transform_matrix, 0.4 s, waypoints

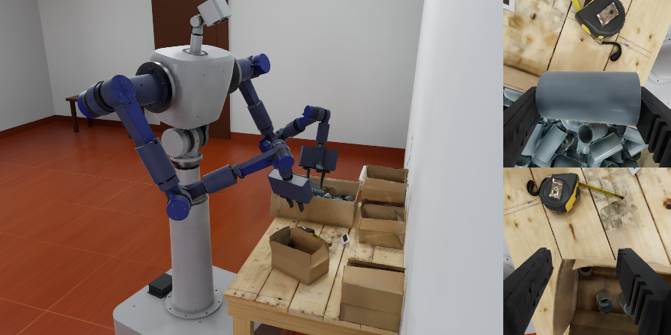R 416 68 208, 4 44 -90, 99 -13 -2, 37. L 360 338 195, 1 -32 -95, -81 -56 18, 50. Base. Head 17 63. Camera 1067 -1256 893, -50 79 -34, 84 54 0
right matrix: 0.120 0.992 0.039 0.416 0.891 -0.125 0.437 0.068 0.439 -0.017 -0.898 0.208; gripper: 0.037
left matrix: 0.591 -0.807 0.014 0.360 -0.763 -0.564 -0.316 0.338 0.263 0.176 -0.949 0.195; gripper: 0.050
base: 0.000 0.000 0.000
head: 0.300 1.100

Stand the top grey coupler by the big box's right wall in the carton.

right matrix: 0.036 0.999 0.018 0.389 0.758 -0.039 0.651 0.144 0.651 -0.010 -0.759 0.236; gripper: 0.039
left matrix: 0.841 -0.539 -0.057 0.367 -0.484 -0.700 -0.525 0.304 0.243 0.468 -0.849 0.202; gripper: 0.044
base: 0.000 0.000 -0.001
head: 0.299 1.099
